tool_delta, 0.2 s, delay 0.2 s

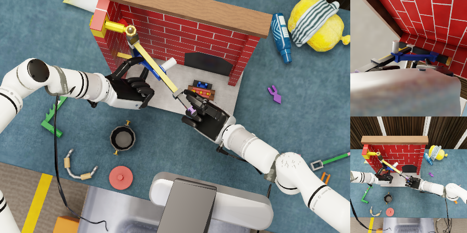R 28 1087 248, -66 -49 56, -22 85 48, 29, tips -13 75 129, -11 126 134, -17 90 80, -35 89 75, -54 94 72. L -71 1073 323, 45 14 88, 35 88 -32, 18, tips 20 75 128, 23 117 134, 24 86 78, 40 87 71, 58 93 65. Camera 1360, 0 98 18, 100 0 0

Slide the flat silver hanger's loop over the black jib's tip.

R499500492498495497522t500497501i500503501m500500500l500500500 L501500491500500500516t500496501i500503501r500500500
